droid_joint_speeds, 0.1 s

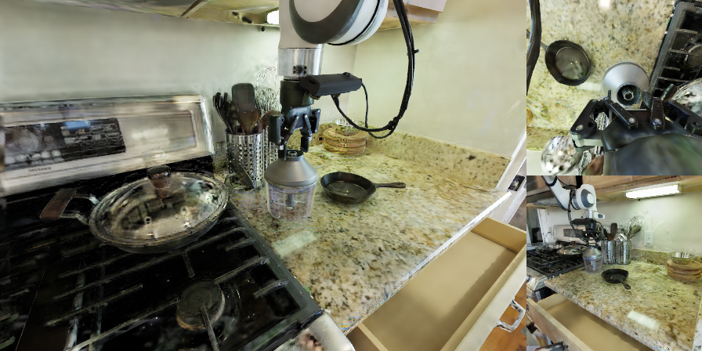R joints 9 20 11 -108 -5 128 12, 594 210 165, 0 0 -100, -18 98 0, 72. Camera 202 502 355, 78 -42 -46, -47 -88 -1

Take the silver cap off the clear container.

[-0.01, 0.08, 0.01, 0.15, 0.01, -0.19, -0.02, 0.65]
